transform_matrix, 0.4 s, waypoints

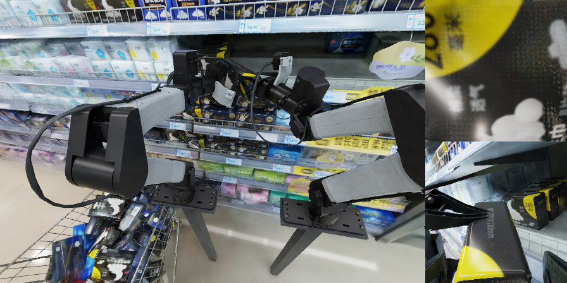R 296 21 106, 64 76 13, 76 -60 -24, 74. L 322 91 82, 78 -58 -25, -11 27 -96, 89. Camera -244 2 404, 65 21 -73, 20 -97 -10
right matrix: 0.106 0.762 0.639 0.296 -0.250 -0.602 0.759 0.021 0.963 -0.240 0.127 0.106; gripper: 0.074
left matrix: -0.621 -0.113 0.775 0.322 -0.771 0.269 -0.578 0.091 -0.143 -0.957 -0.254 0.082; gripper: 0.089

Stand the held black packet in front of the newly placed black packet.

right matrix: 0.115 0.760 0.640 0.296 -0.244 -0.603 0.759 0.022 0.963 -0.243 0.116 0.103; gripper: 0.070
left matrix: -0.622 -0.115 0.775 0.322 -0.771 0.269 -0.578 0.091 -0.142 -0.956 -0.256 0.082; gripper: 0.049
